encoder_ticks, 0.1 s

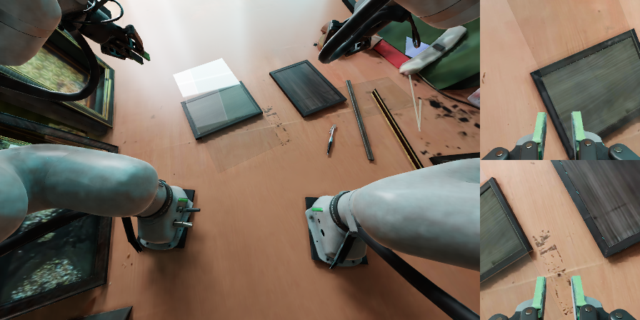R joints 17 -29 -12 -154 18 147 -3, 456 -225 293, 35 30 -89, 1 -95 -31, 28. L joints -7 -33 25 -156 -13 146 18, 443 389 292, 43 -23 -87, 11 -94 31, 28. Camera -61 6 600, 41 6 -91, 7 -100 -3
2239,1713,1916,291,2248,3726,2018,28,1973,1671,2330,276,1901,3709,2253,28

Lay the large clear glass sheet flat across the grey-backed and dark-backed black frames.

2305,1806,1876,346,2328,3755,1965,28,1905,1748,2398,322,1831,3727,2310,28
